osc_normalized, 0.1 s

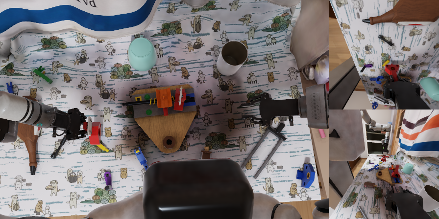R 257 -213 149, 10 83 -56, 99 -5 10, 27. L 243 243 114, -11 -48 -87, 99 -3 -10, 20. Camera 109 28 964, 20 -1 -98, -7 -100 0

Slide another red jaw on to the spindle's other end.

[0.000, 0.000, 0.000, 0.000, 0.000, 0.000, 0.17, 0.104, -0.067, 0.007, -0.006, -0.034, 0.045, 1.00]
